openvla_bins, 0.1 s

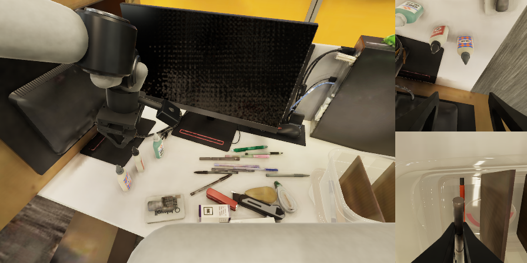R 517 167 414, -3 78 63, -96 -20 20, 8. L -165 6 436, -26 66 70, -3 72 -69, 55. Base. Camera 538, 0 -69 -72

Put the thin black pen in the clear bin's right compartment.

128 131 133 129 127 127 9 128 128 128 128 128 128 158 128 128 128
